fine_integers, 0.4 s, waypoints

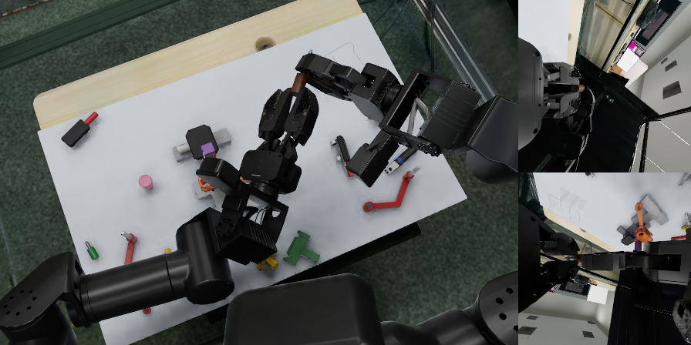R 458 -193 293, 76 42 -50, 32 42 85, 10. L 428 -157 288, 75 -66 3, -53 -57 63, 19. Camera 131 40 1046, 25 -12 -96, -39 -92 1
45833,-19281,29335,9400,20943,10709,1020,42839,-15690,28789,17080,-287,13536,1940

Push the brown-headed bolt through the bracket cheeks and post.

45781,-19227,29307,9392,20961,10712,2519,42835,-15758,28845,17080,-286,13535,0
